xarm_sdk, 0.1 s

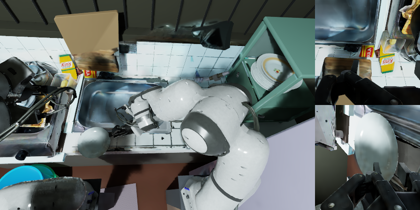R 296 157 160, -18 82 -55, 12 -53 -84, 35. L 352 369 516, 51 2 -86, -3 100 1, 88. Camera 1 -3 1054, 48 -10 -87, -4 -100 9
right.set_servo_cartesian([296.4, 157.3, 159.8, -123.2, -0.2, 12.3])
right.set_gripper_position(337)
left.set_servo_cartesian([351.8, 368.7, 515.7, 179.5, 31.0, -178.7])
left.set_gripper_position(844)

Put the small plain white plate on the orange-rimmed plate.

right.set_servo_cartesian([295.2, 161.6, 152.1, -123.0, -0.2, 12.3])
left.set_gripper_position(850)
